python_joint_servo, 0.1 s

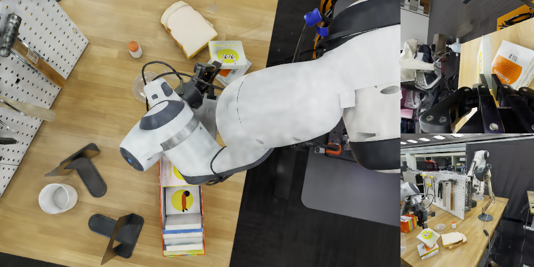R joints 29 47 -9 -100 -33 96 46, 481 5 124, -37 -80 -46, -7 52 -85, 12. Camera 455 297 1063, 3 -13 -99, -98 -21 0
arm.servo_j([0.509, 0.824, -0.163, -1.749, -0.568, 1.674, 0.802])
arm.gripper.move(0.012)

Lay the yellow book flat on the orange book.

arm.servo_j([0.485, 0.886, -0.162, -1.678, -0.515, 1.627, 0.813])
arm.gripper.move(0.000)
